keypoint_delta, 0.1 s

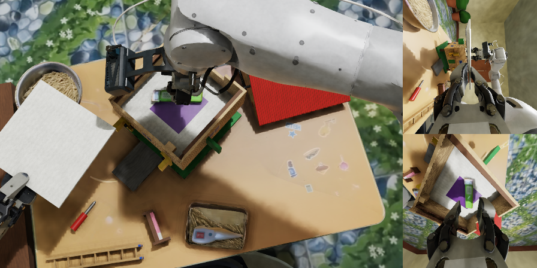R -40 801 288, -18 98 0, 0 0 100, 36. L -280 781 130, 55 0 84, 0 -100 0, 5. Camera 949, 0 97 25, 100 0 0

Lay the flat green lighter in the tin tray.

R500505500501501500501501500 L500500500500505500500495500
